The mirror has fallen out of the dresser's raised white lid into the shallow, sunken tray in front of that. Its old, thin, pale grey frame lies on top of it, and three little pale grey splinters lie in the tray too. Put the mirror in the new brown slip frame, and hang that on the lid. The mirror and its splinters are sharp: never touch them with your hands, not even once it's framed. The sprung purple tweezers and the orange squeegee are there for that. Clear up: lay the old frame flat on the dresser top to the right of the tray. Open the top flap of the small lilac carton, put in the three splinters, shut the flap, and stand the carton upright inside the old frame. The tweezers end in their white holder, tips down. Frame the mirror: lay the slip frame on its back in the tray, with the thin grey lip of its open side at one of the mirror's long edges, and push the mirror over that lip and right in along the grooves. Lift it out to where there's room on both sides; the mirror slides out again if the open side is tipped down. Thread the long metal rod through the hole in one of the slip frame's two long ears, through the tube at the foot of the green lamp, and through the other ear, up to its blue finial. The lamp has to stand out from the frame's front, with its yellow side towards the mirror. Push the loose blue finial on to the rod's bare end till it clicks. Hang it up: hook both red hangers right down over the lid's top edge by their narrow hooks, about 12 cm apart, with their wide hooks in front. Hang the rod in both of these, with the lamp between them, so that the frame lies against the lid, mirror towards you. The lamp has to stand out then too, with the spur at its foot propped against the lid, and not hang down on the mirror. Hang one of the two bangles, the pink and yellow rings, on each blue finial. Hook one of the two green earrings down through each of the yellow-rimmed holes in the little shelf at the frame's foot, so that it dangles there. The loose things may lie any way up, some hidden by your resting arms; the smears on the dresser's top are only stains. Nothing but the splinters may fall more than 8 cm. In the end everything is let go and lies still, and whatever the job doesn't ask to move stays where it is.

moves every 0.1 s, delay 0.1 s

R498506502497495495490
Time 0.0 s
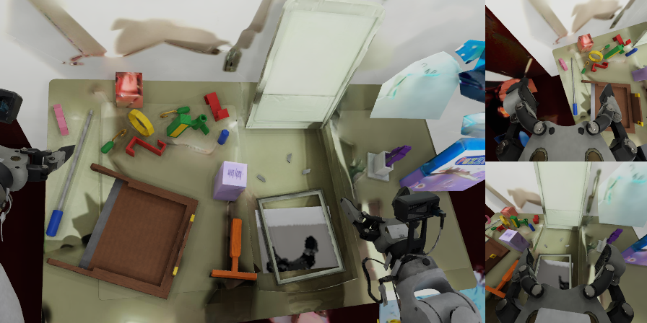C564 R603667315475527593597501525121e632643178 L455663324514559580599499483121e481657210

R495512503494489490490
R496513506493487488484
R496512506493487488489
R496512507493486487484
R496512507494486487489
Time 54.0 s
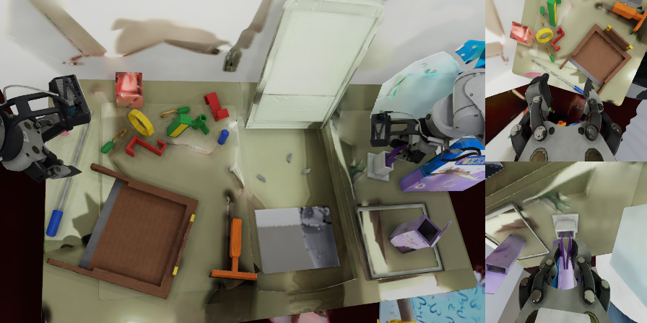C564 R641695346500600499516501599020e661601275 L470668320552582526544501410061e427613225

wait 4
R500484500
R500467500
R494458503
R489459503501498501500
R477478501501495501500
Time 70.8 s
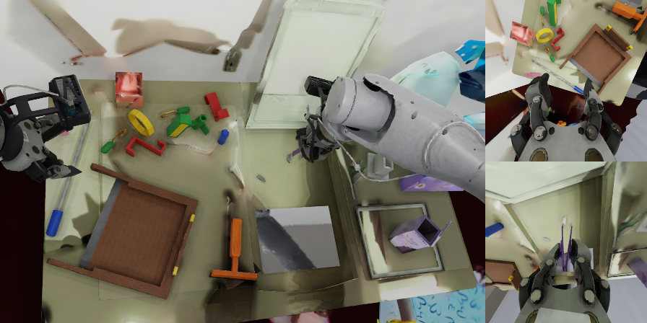C564 R586698346500599513599502490020e640608287 L470668320552582526544501410061e427613225

R498499503
R499498502
R499498502
R499498502
R499498502
R499499501
R500499501
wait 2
R500504504
R500508507499500500500
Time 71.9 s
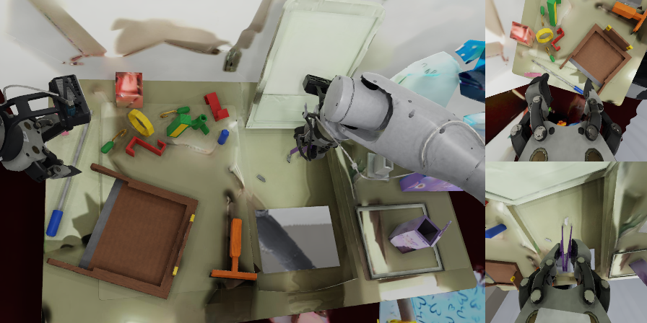C564 R585698347499599514599502490020e638609288 L470668320552582526544501410061e427613225

R500510508
R500507505498500500500
R500506502
R501507502
R500508501
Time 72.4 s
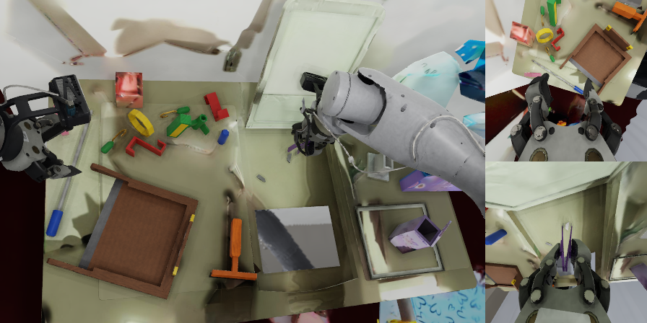C564 R585702350499599512599503490020e635610289 L470668320552582526544501410061e427613225

R501508500
R500508500
R501506500
R500504500
hold
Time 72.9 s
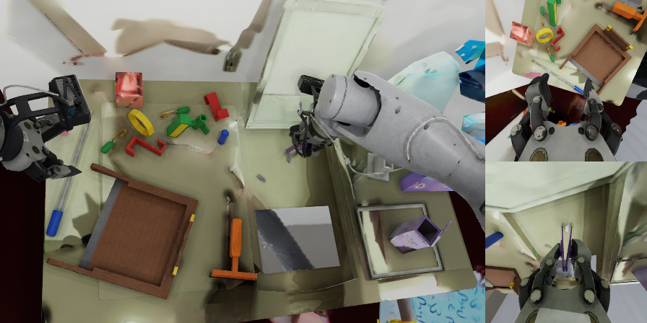C564 R585704350499599512599502490020e634612289 L470668320552582526544501410061e427613225

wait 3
R501501499
hold
R500501499500500500495
R500501499500500500495
R501501499500500500495e499496502
R501500499499500500506e499496502
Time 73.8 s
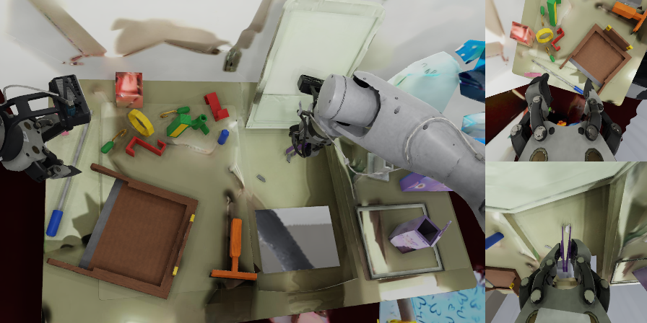C564 R584705350498599512599503490018e634612289 L470668320552582526544501410061e427613225

hold
R500500501500500499504
hold
hold
hold
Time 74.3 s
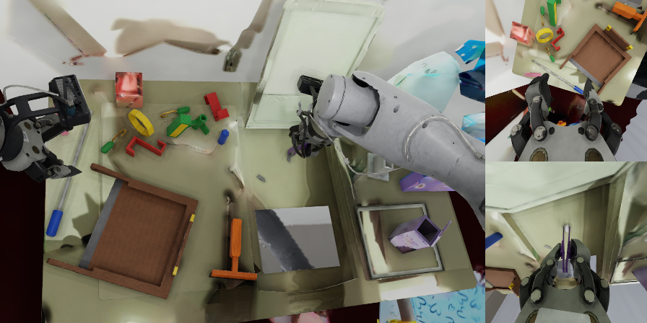C564 R585705350499599511599502490017e633611289 L470668320552582526544501410061e427613225

hold
R500500500500500500490
hold
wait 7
R502486499
R503473498500499500490
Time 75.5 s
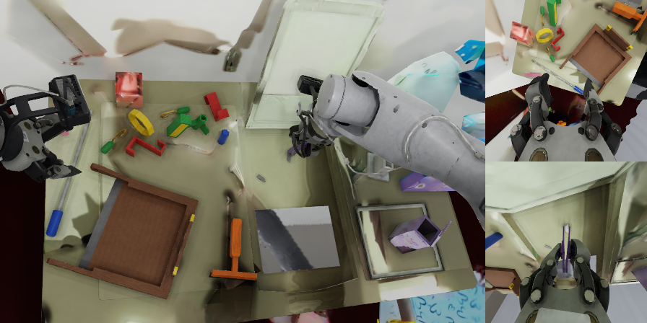C564 R585704349500599510600501490016e635609289 L470668320552582526544501410061e427613225

R513469494500494501490
R523475488500490500490
R529481485500490499490
R528481484500489499490
R529481483500488500490
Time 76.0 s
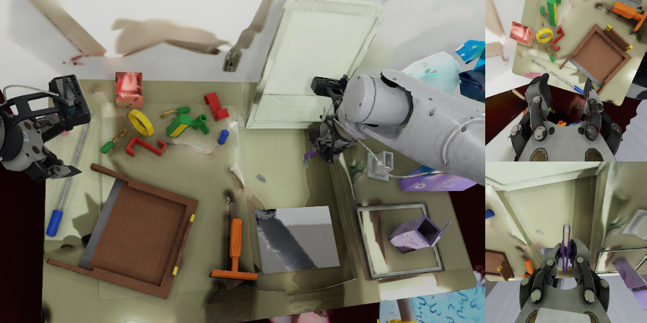C564 R594693342498600509600502507016e647601285 L470668320552582526544501410061e427613225

R530482483500489500490
R531483483500489499490
R530483482499488499490
R529483483499489500490
R530482483500489500490
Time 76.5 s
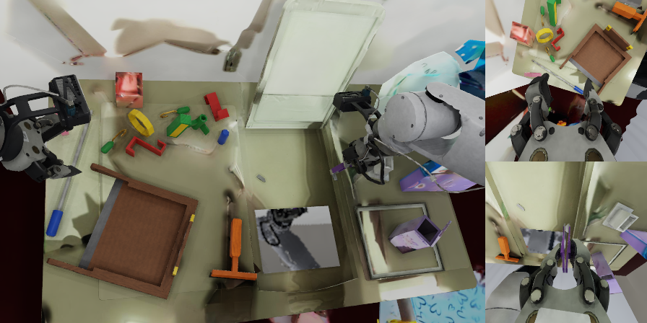C564 R607686333497600506596502529016e661594276 L470668320552582526544501410061e427613225

R530482482500489499490
R529483483500489499490
R528483483500489500490
R529483482500489500490
R529483482500489500490
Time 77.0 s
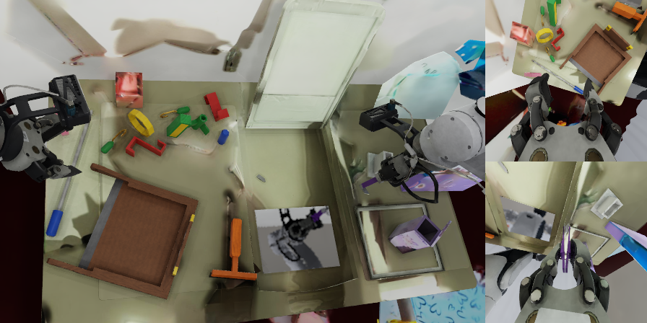C564 R621679323496600503587502549016e672591264 L470668320552582526544501410061e427613225

R529483483500489500490
R529483483500489499490
R529483483500490499490
R527486482500491500490
R525489484500493500490
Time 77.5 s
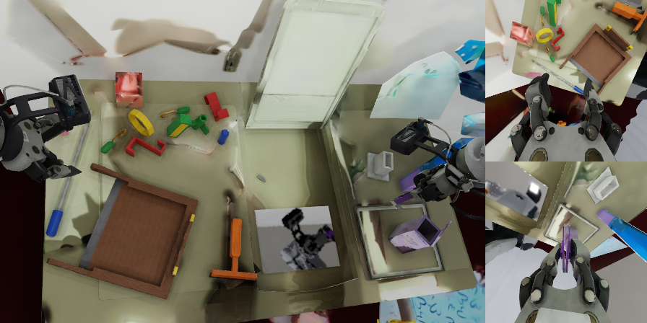C564 R635672313497600500575502566016e679591250 L470668320552582526544501410061e427613225

R521491487500494500490
R517492490501495500490
R513495492
R510498493
R508500494
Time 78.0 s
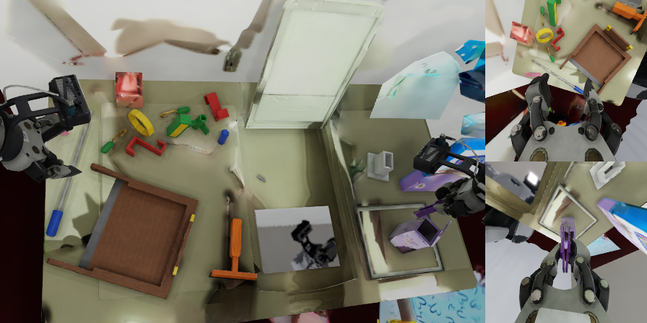C564 R643670307497600499570503572016e683593240 L470668320552582526544501410061e427613225

R507500496
R507500496
R507500496
R506500496
R505500496
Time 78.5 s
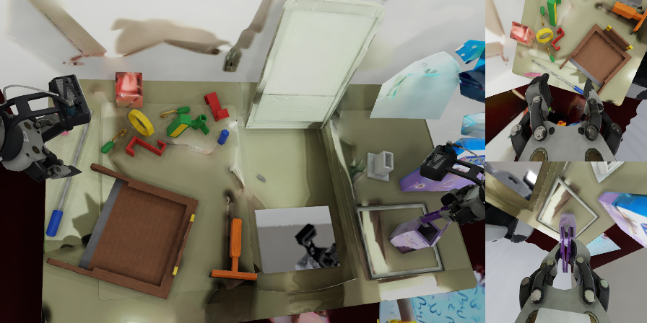C564 R646671304497600500570502571016e683594236 L470668320552582526544501410061e427613225

R503499498
R502499500
R501499501
R501499501
R501499501
R501499501
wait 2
R501501500
R502503500
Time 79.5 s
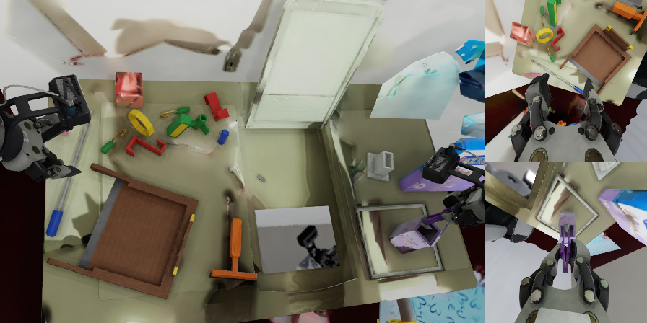C564 R646671304497600500570502571016e684594234 L470668320552582526544501410061e427613225

R501505500
R502507499500499501490
R502505499500499501514
R502502499
hold
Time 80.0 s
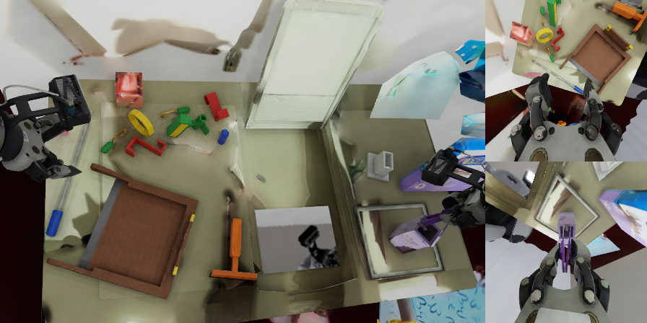C564 R647673304496600501569502572028e684594234 L470668320552582526544501410061e427613225

R500501500500501500490
R500501500500501500489
R500501500500500500492
hold
hold
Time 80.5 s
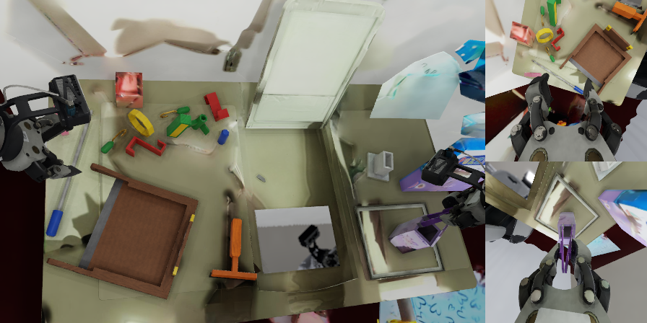C564 R647673304496600501569502572020e683594235 L470668320552582526544501410061e427613225

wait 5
R490493509
R480486517
R483487515
R479498512501497500500
R472508511
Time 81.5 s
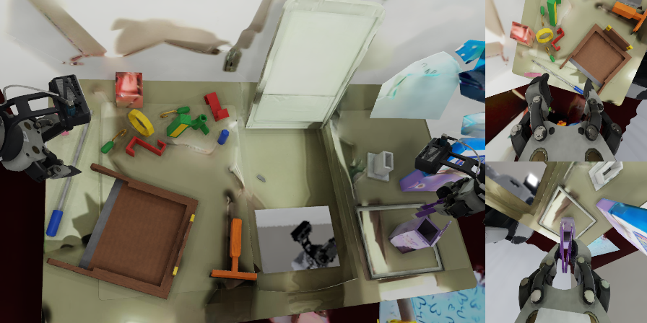C564 R641670309496600501570501572020e682592242 L470668320552582526544501410061e427613225

R465512512499496500500
R476509508499497500500
R476509508500497500500
R471511509500497500500
R465513510499496500500
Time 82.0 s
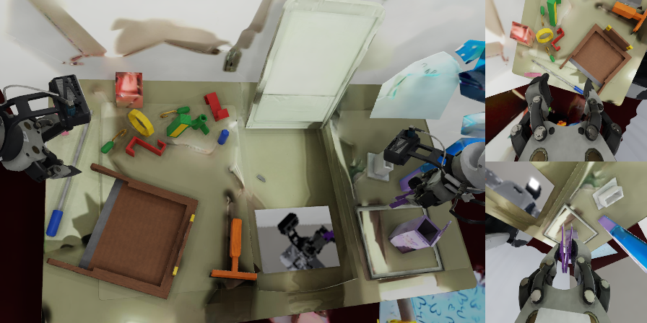C564 R627675314496600502567501574020e677590254 L470668320552582526544501410061e427613225

R475509507499497500500
R475509507499497500500
R471511510500497500500
R465513511500496500500
R475509507
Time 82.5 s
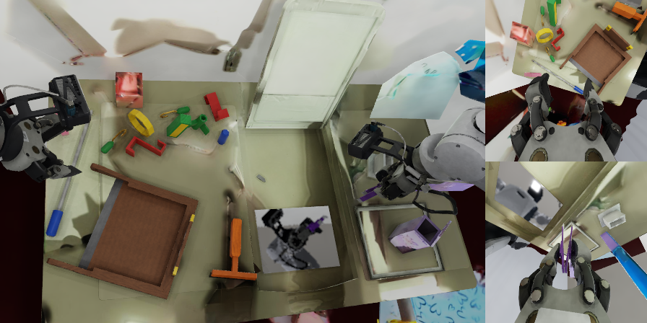C564 R613681319497600501564501577020e670590267 L470668320552582526544501410061e427613225

R474509507
R470511510500498501500
R464512511500496501500
R475508507499497500500
R474509507499497500500
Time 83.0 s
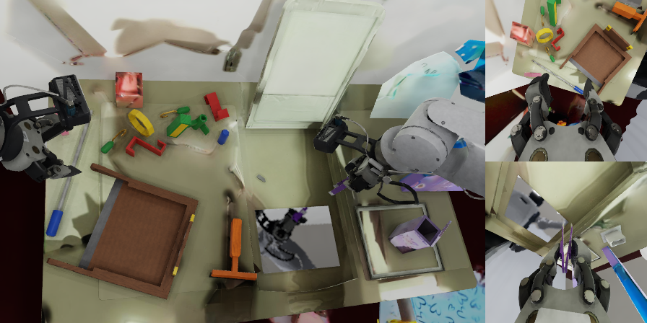C564 R600686323496600501561502579020e660592277 L470668320552582526544501410061e427613225

R470511510500497500500
R464513511500497500500
R474508507
R474508507500498501500
R470511510500497501500
